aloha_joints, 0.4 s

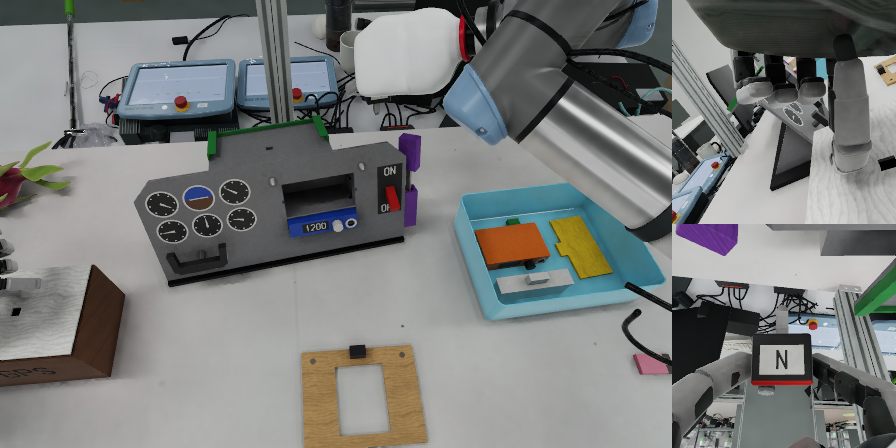R joints 65 -38 80 -197 -128 189, 810 -153 283, 58 9 -81, -15 99 0, 42, tips -6 75 238, -4 139 227, -24 81 150, -42 83 144, -64 89 139. L joints -63 -89 -113 -7 122 135, 525 417 161, 32 -24 -92, 2 -97 26, 30, tips 5 88 231, 2 141 223, 19 91 151, 38 92 152, 53 88 140. Camera 216 -44 794, 53 -4 -85, -6 -100 1
[-1.092, -1.547, -1.981, -0.114, 2.131, 2.348, 0.32, 0.005, 0.088, 0.231, 0.002, 0.141, 0.223, 0.019, 0.091, 0.151, 0.038, 0.092, 0.152, 0.053, 0.088, 0.140, 1.134, -0.668, 1.391, -3.436, -2.234, 3.306, 0.41, -0.006, 0.075, 0.238, -0.004, 0.139, 0.227, -0.024, 0.081, 0.150, -0.042, 0.083, 0.144, -0.064, 0.089, 0.139]

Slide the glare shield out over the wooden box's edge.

[-1.084, -1.548, -1.973, -0.119, 2.125, 2.352, 0.38, 0.005, 0.089, 0.231, 0.002, 0.140, 0.223, 0.018, 0.091, 0.151, 0.038, 0.092, 0.152, 0.053, 0.088, 0.140, 1.134, -0.668, 1.391, -3.436, -2.234, 3.306, 0.00, -0.006, 0.075, 0.238, -0.004, 0.138, 0.227, -0.024, 0.081, 0.150, -0.042, 0.083, 0.144, -0.064, 0.089, 0.139]
